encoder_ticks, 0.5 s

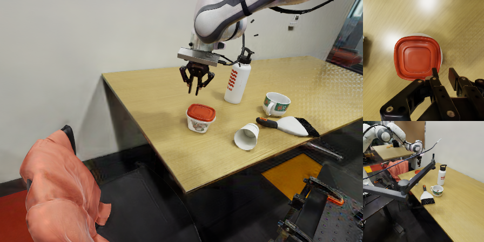R joints -24 46 15 -85 -14 129 60, 696 -151 159, -1 0 -100, 92 40 -1, 24. Camera 254 521 541, 48 -68 -55, -75 -64 14
1774,2569,2216,1083,1886,3515,2733,24

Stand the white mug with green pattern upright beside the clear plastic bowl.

1712,2544,2213,1033,1883,3545,2658,38
